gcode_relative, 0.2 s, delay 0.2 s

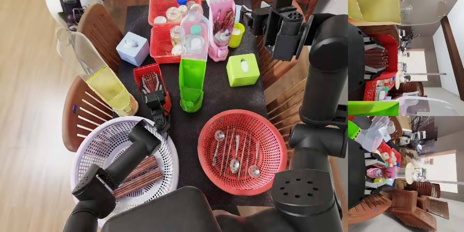R 543 -419 468, 89 -16 -42, -18 -98 0, 53. L 587 -43 223, 99 -9 5, -9 -100 1, 54. Camera 131 -68 937, 34 -2 -94, -32 -94 -10

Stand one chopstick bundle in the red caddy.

T1 G91 G1 X0.0 Y0.0 Z0.0 A0.0 B0.0 C0.0 S52.5
T2 G91 G1 X0.1 Y0.5 Z-0.2 A0.0 B0.0 C0.0 S69.1
